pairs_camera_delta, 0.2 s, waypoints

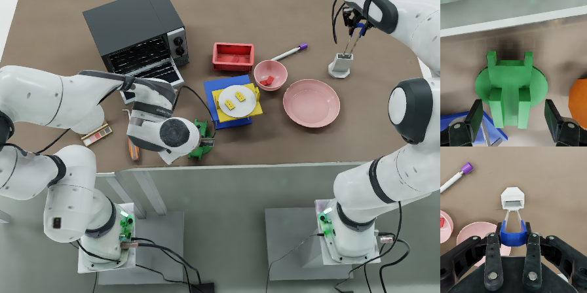R 439 -370 1210, 3 40 92, 99 8 -7, 36. L -82 -18 1245, 8 4 100, -99 -11 8, 70. Camera 1165, -1 -42 -91

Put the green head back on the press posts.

R: position x=-1 y=-6 z=+2 rotation rx=-0.2 ry=-0.3 rz=-0.3 grip=+1 | L: position x=+5 y=-12 z=+16 rotation rx=+1.2 ry=-1.1 rz=-0.1 grip=+1
